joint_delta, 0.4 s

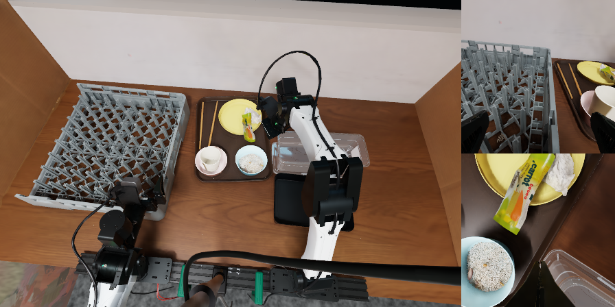R joints 12 123 106 -54 -7 -24, 483 -132 132, 30 19 -93, 59 -80 2, 0. L joints -3 1 0 -10 -1 -5, 242 246 176, 99 0 -15, 1 -100 7, 91. Camera 4 -24 849, 46 3 -89, 8 -100 1

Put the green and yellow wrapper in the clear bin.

R521530569491525583523
